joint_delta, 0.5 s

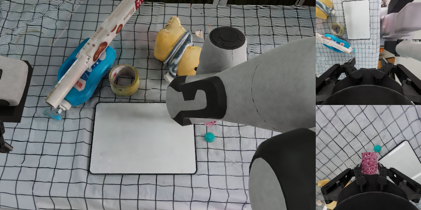R joints 8 19 2 -134 0 153 92, 505 -151 56, -1 1 -100, -80 60 2, 51. L joints -1 -42 0 -153 0 113 44, 332 245 323, 2 0 -100, -100 0 -2, 85. Camera 118 -39 869, 44 2 -90, 5 -100 0

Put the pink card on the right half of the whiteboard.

R554457524439476521538460
